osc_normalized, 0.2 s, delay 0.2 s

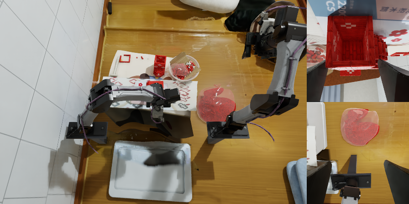R 271 -445 304, 46 1 -89, -1 -100 -2, 87. L 204 -4 71, 46 2 -89, -1 100 2, 81. Camera -240 6 991, 38 2 -92, 0 -100 -2

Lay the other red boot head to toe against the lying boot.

[0.000, 0.000, 0.000, 0.000, 0.000, 0.000, -1.00, 0.000, 0.000, 0.114, -0.021, -0.001, -0.008, -0.88]
